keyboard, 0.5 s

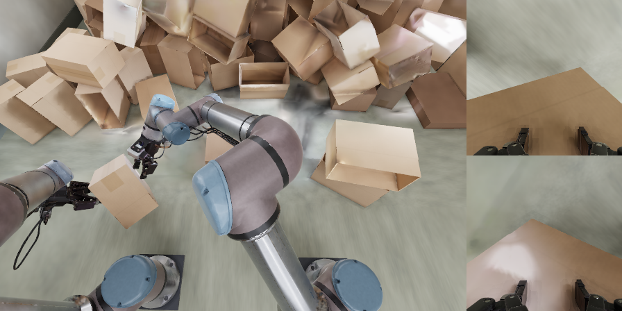R -400 760 383, -47 73 -49, 64 -9 -76, 58. L -517 756 289, 65 72 26, -62 29 73, 59. Camera 960, -3 86 51, 100 4 0

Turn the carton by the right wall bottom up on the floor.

R> a12 f31 w4 i14 q1 j18 L> a11 f32 w3 i19 j12 x1
